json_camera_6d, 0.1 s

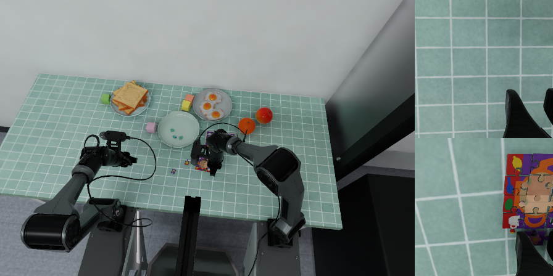R 29 108 1032, -2 47 88, 19 -87 46, 23. L -320 81 965, 2 14 99, 99 10 -3, 27. Camera 979, 2 -46 -89
{"right": {"position": [0.029, 0.108, 1.032], "rotation": [-0.982, -0.174, 0.071, 0.187, -0.866, 0.463], "gripper": 0.023}, "left": {"position": [-0.320, 0.081, 0.965], "rotation": [0.103, -0.985, 0.139, 0.995, 0.100, -0.031], "gripper": 0.027}}

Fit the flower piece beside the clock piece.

{"right": {"position": [0.029, 0.108, 1.032], "rotation": [-0.982, -0.174, 0.071, 0.187, -0.866, 0.463], "gripper": 0.028}, "left": {"position": [-0.320, 0.081, 0.965], "rotation": [0.104, -0.985, 0.138, 0.994, 0.101, -0.031], "gripper": 0.028}}
